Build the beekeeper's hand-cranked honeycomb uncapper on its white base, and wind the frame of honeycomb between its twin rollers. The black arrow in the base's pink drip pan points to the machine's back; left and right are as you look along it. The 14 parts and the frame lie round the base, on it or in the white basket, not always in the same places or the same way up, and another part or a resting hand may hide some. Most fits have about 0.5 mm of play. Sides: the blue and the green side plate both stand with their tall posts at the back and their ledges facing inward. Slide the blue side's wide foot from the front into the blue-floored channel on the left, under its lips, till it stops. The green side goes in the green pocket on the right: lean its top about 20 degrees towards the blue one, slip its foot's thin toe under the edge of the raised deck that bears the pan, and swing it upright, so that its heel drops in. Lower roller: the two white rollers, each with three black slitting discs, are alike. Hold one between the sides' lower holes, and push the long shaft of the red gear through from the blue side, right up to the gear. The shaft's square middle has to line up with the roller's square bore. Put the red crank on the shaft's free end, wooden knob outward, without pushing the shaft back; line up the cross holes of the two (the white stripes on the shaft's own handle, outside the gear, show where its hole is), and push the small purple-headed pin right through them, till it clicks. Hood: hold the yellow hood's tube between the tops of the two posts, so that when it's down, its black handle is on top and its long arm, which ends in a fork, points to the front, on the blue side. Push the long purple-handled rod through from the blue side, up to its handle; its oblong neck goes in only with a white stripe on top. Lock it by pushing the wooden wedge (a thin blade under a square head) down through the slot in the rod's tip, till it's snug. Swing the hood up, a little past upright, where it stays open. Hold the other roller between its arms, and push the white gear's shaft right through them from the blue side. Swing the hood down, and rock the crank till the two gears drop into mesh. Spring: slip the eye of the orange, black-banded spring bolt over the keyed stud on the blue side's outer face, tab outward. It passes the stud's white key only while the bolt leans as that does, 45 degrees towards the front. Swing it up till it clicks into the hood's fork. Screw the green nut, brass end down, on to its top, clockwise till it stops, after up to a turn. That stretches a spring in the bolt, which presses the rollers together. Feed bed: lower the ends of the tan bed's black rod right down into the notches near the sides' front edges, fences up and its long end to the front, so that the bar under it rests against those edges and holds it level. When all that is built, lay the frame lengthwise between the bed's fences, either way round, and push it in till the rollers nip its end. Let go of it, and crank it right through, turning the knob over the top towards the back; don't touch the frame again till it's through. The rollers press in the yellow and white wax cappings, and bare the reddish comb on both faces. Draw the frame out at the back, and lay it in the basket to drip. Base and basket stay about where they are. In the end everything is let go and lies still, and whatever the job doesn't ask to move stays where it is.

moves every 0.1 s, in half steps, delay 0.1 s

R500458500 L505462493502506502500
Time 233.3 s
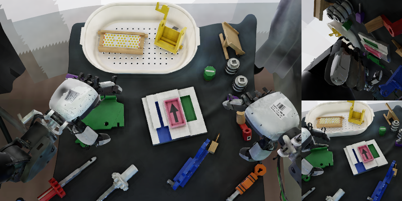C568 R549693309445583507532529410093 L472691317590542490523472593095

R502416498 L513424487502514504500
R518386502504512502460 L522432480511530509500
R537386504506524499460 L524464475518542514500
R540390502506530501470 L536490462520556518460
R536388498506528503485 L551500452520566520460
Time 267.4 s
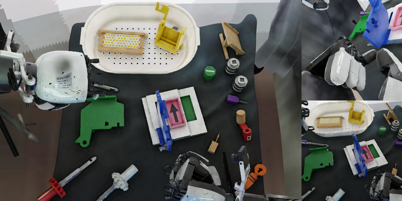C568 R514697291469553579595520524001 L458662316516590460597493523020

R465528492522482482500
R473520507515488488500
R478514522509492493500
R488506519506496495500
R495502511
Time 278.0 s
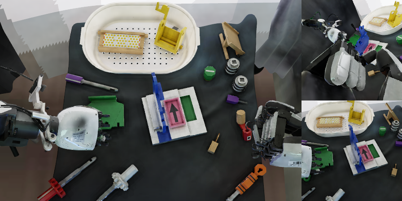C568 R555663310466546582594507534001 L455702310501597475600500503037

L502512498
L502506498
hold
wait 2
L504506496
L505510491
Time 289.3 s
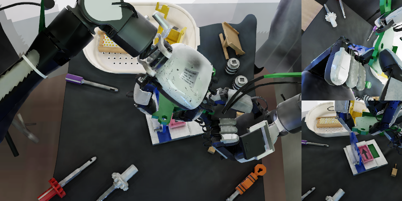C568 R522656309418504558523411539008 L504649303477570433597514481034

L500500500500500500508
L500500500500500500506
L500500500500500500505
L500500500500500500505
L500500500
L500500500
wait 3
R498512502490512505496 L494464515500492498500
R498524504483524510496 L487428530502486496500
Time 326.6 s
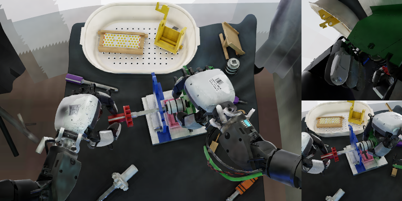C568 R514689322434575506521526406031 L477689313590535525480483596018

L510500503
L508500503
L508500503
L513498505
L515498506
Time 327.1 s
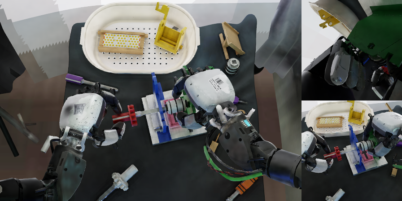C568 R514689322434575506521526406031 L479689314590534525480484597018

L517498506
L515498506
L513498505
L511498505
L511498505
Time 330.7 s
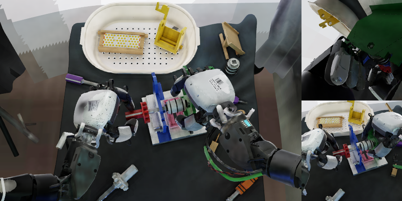C568 R514689322434574506521526406045 L486688315591534525479484597017

R502502500500500500506
R500500500500500500505
R500500500500500500505
R500500500500500500505
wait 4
L506502501
L512502503
L515502504
L515500504
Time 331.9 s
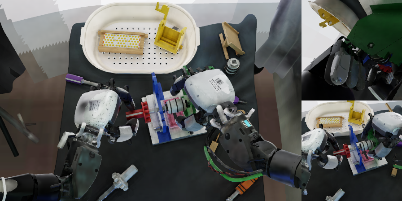C568 R514689322434574506521526406048 L487689316591534525479484596017

L513500505
L512500503
L512500503
L513498505
L515498504
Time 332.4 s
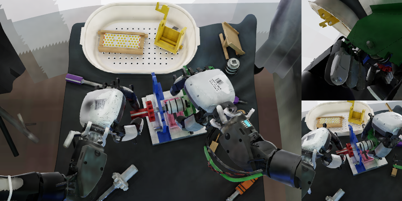C568 R514689322434574506521526406048 L489689316590534525480484596017

L515498504
L500500500
L500500500500500500490
hold
hold
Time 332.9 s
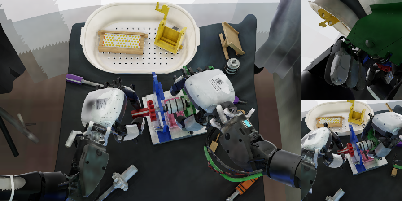C568 R514689322434574506521526406048 L490689316590535526479483596017

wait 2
L504498502500500498490
L508498503498502496490
L506498503
L506498503
L506498501
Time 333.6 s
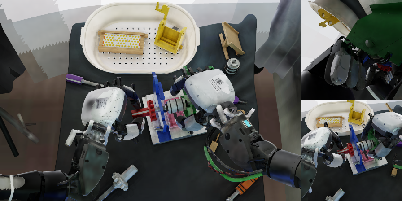C568 R514689322434574506521526406048 L490689317590535525479484597017

L506498501
L506498501
L506498501
L506498501
L506498501
L506496499
L508494497
L508494497
L506494499
L504494500
L506494499
L504496500
L504496502
L504496502
L504496500
L504496500
L504496500
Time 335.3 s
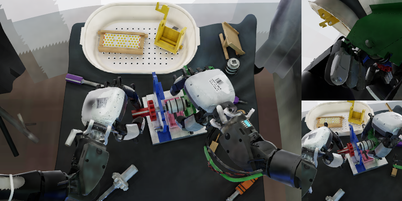C568 R514689322434574506521526406048 L490688317591534525479485597017

hold
hold
L506498501
L513500505
L515500504502500502490
L513500505
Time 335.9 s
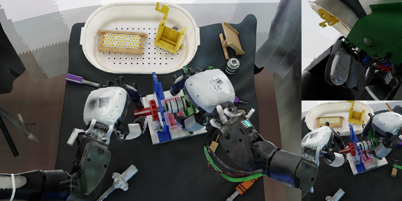C568 R514689322434574506521526406048 L492688317590535525480484597017

L508500503
L504500504
L500500502
L500500500
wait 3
L496500500
L494500501
L494500501
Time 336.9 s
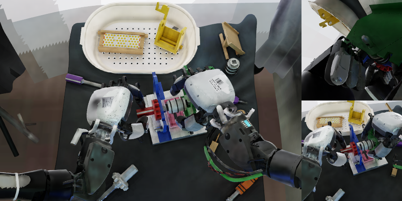C568 R514689322434574506521526406048 L493688317590535525480484597017

L496500500
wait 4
L496500500490500499490
L496500500479500496490
L498500500473500495490
L496500502473500495490
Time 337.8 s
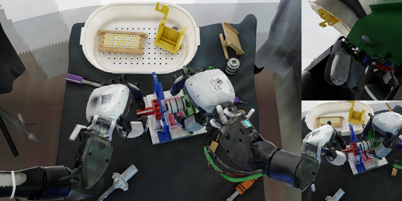C568 R514689322434574506521526406048 L493688317591535522480492598017

L496498502475500495490
L496498502475500495490
L498500502483500496490
L498498502494500499490
L498500500
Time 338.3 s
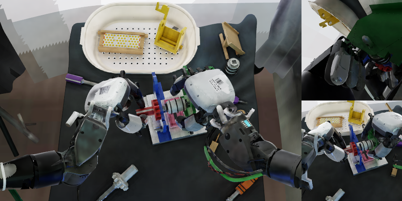C568 R514689322434574506521526406048 L492688317593535516480510597017

hold
hold
hold
L500502500
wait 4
R518464496504492496500
R537428492507482491500
R560426496518470482489
R576448498526460475489
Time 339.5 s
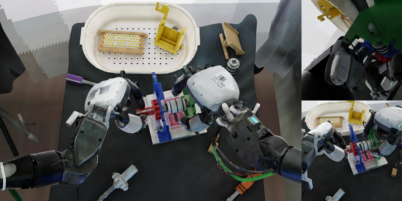C568 R517679320435576501534530411048 L492688317593535516480510597017

R586476493530450465494
R591488490536440460500
R597498486540428456500
R604504479543418451500
R610520472544410445500
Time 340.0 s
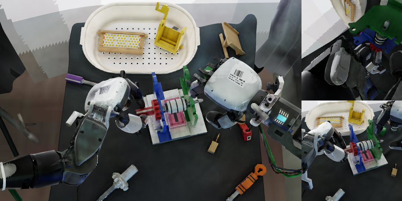C568 R529675317452587497570537439042 L492688317593535516480510597017

R613534466542406443500
R611544468540410445500
R600546473537420454500
R571542482527440467500
R547540485518454476500
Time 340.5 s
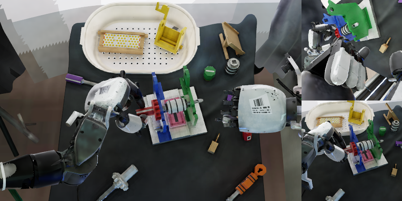C568 R551683311487599508599512505042 L492688317593535515480510597017

R535544484514462482500
R529546487510468485500
R519548492505480489500
R508550497503488494500
R502534498
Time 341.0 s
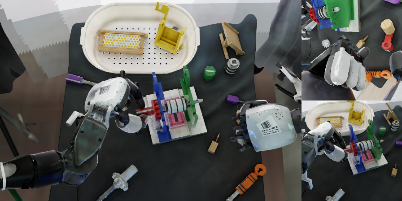C568 R557694309496599516596499529042 L492688317593535516480510597017

R498514496
hold
hold
hold
R498514502
R498528504498502500500
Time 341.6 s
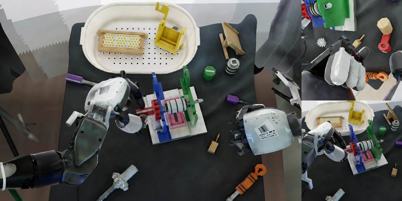C568 R556696308496599515595499530042 L492688317593535516480510597017

R498534502
R498530500
R496520500
R498518500
R500518502
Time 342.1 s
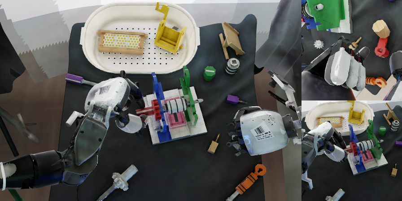C568 R556702309496599515595500530042 L492688317593535515480510597017

R500518502
R500518502
R498514502
R498508500500502500460
R500504500500502500460
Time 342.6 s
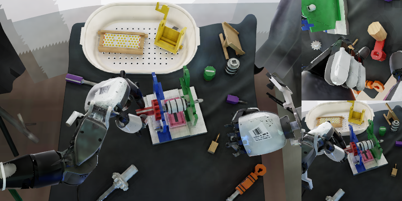C568 R556705309496599515596500529027 L492688317593535515480510597017

R500502500500500500476
R500502498500500500486
R500500498500500500486
R502500498500500500486
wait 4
R500482498
R500462498
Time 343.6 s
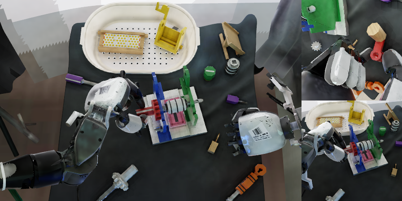C568 R556705309496599514596500528018 L492688317593535515480510597017

R500450500
R500446504
R502466502
R500486504
R500498502
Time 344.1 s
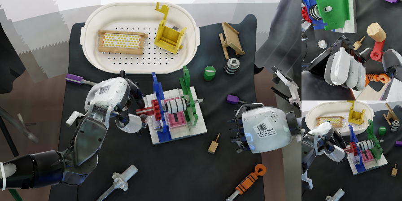C568 R556696309496599515596499528018 L492688317593535515480510597017

hold
hold
R493498509489516507490
R488498517477532512490
R481496528470546519490
R481496532466554522490
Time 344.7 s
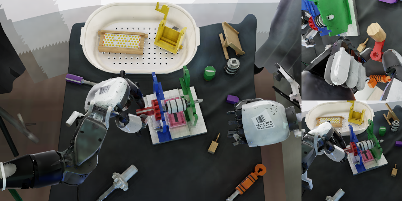C568 R554695311490599502599510510018 L492688317593535515480510597017

R477496533464558524490
R473496529462560524490
R475494531460562524490
R481494532460562522490
R479494530460562522490
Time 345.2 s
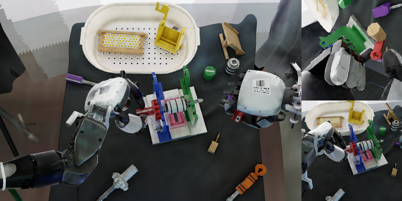C568 R548693319464591481585524453018 L492688317593535515480510597017

R479494528460562524490
R477494527460560524490
R479494526462558522490
R480494522468552520490
R482494518472544517490
